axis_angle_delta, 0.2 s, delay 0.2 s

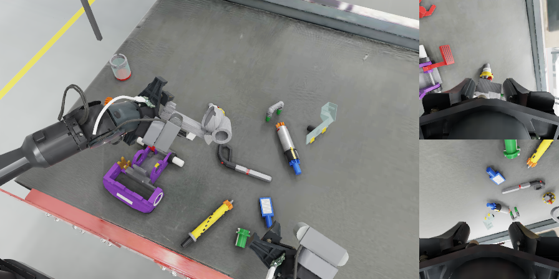R 289 -302 180, 74 2 -67, 17 96 23, 55. L 470 49 199, 72 -10 -68, 63 -31 71, 42. Camera 131 -195 760, 46 17 -87, 35 -94 0

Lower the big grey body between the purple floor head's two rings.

right position: 0.0 0.9 -0.2; rotation: 0.68 0.59 -0.43 6.5; gripper: 5.6
left position: -0.3 -1.2 1.4; rotation: 0.54 -0.57 -0.62 8.7; gripper: 0.0
